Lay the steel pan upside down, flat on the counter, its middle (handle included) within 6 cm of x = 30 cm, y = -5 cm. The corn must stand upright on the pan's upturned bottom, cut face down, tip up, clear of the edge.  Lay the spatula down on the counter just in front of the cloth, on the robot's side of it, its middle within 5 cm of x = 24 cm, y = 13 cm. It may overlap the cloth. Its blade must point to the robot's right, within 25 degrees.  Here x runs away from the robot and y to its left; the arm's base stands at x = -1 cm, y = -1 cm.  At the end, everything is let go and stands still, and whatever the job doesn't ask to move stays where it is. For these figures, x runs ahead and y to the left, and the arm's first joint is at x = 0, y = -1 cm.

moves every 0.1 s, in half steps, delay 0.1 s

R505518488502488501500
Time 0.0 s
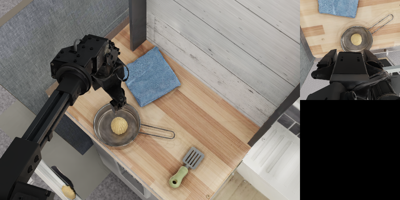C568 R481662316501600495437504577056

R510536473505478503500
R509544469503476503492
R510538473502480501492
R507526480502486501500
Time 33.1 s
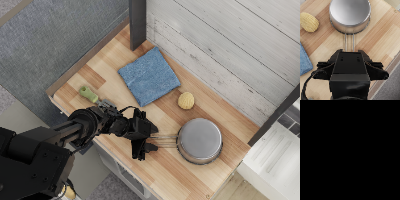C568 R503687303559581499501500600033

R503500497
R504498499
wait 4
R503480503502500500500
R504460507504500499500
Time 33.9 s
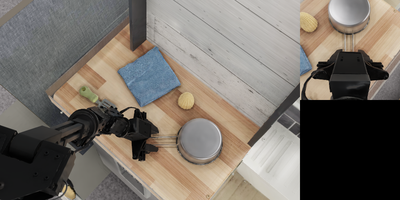C568 R503687302558581498501501600034

R506438507
R505424505504502501500
R523442531504498515500
R538468552504494530500
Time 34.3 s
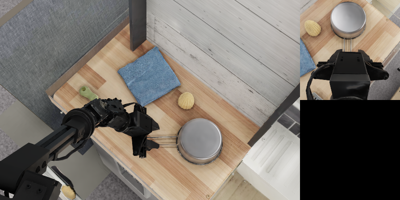C568 R504676304554584498498503600034

R548486558502496532506
R548498552498498533506
R543502547500496531507
R539502538498498525500
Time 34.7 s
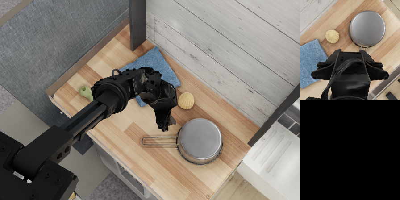C568 R513674315533594501492502600040

R531502531499498521500
R518500520501500512500
R515500517499498513500
R513500517500496516500
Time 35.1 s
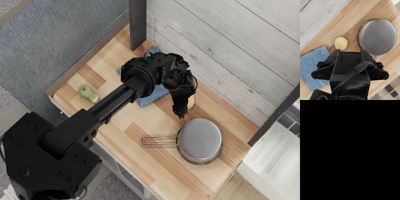C568 R517675320522598500489503599042

R513502519502498514500
R512502514499500513500
R510500514501498510500
R507500511500498508500
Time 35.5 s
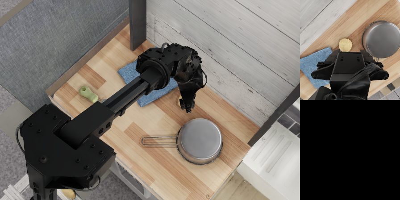C568 R520675323514599500488502599042

R504506507500496516500
R501510506499494527500
R503510503500498523500
R503504503501500510500
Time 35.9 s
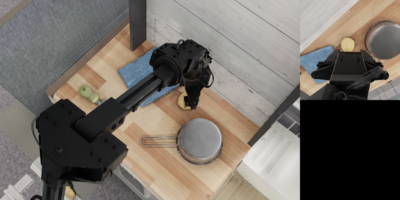C568 R520676324502600499484501599042

hold
hold
hold
hold
hold
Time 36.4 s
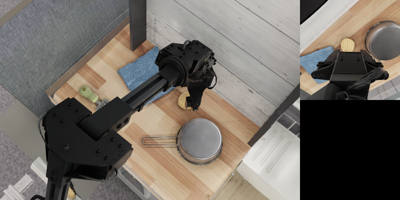C568 R520677324499600499485501599042

hold
hold
R497512503500514500505
R493524506500530500505
R493544504500526500500
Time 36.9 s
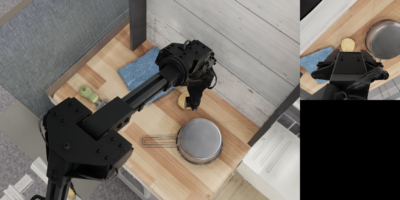C568 R520678324499600499495501600046

R495558503500516500500
R494556501498508500500
R494548500
R494526500500500500494
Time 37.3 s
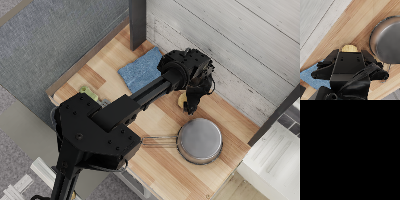C568 R521687325499600500501500600046

R494510500500500500494
R496504501500500500488
R496502501500500500488
R497502503500500498488
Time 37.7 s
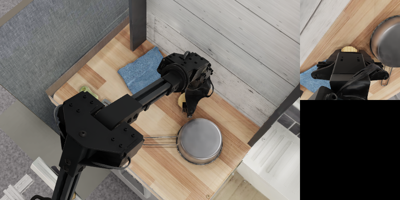C568 R521688325499600500502500600033

R497502503500500498488
R498502500500500500494
R500500500500500500494
R502470501501500498494
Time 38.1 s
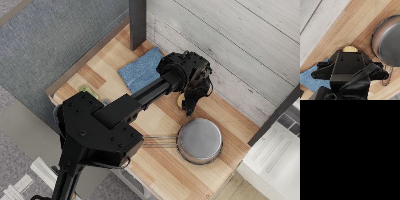C568 R520688325499600500502500600033

R507440502501500498504
R508430500
R510430498
R510454499
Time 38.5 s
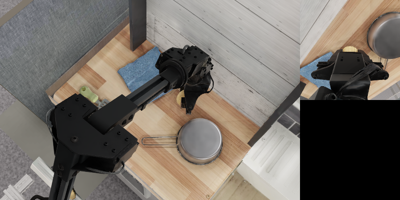C568 R519681324498600498502502600033

R508480500
R504492499
R504492499
R503494497
R503494497
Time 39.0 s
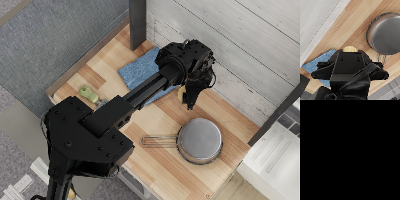C568 R520678325498600499502501600033

R502494500
R502494500
R502496500
hold
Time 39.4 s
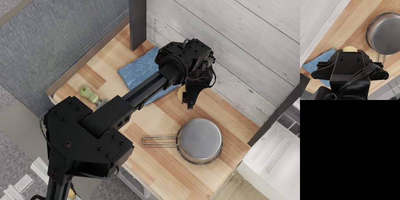C568 R520677325498600499502501600033

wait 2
R507496471500490498500
R512492441500480500500
R515488436502482500500
R518496433500478500500
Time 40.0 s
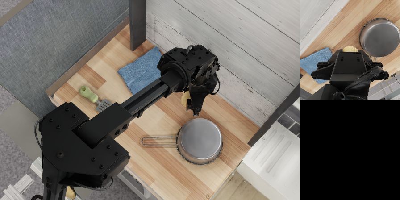C568 R523674317499600499491501600033

R515498438500472500500
R512502451502480500500
R511510462502486500500
R507518469502486500500
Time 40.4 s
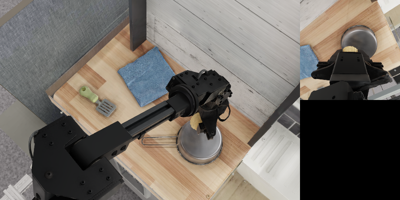C568 R525674307500600499474501596033

R506520474500490502500
R503516479500492502500
R499512488
R497514495
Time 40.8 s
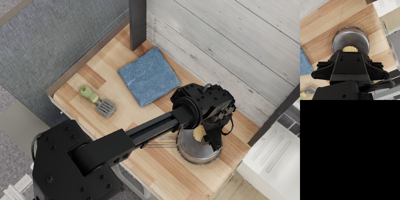C568 R527677303500600499468501595033

R496518501
R496520501500498502500
R496522499
R494522500499500504500
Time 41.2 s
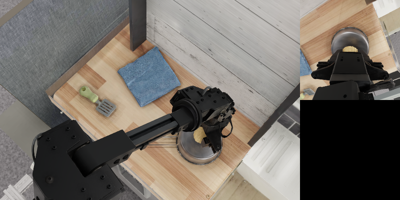C568 R527678303501600500467500594033

R494522500
R496516501
R496510501
R494510501
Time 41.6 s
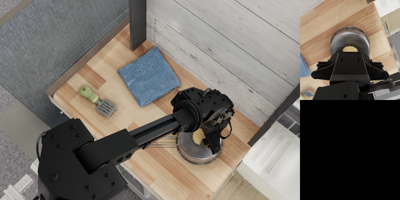C568 R527680303500600499467500594033

R494510501
R496508501
R496506499
R498504500
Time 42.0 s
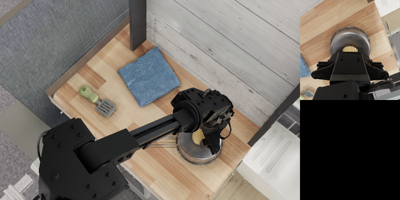C568 R526680303499600500468500595033

hold
hold
hold
hold
R500500500500500500524
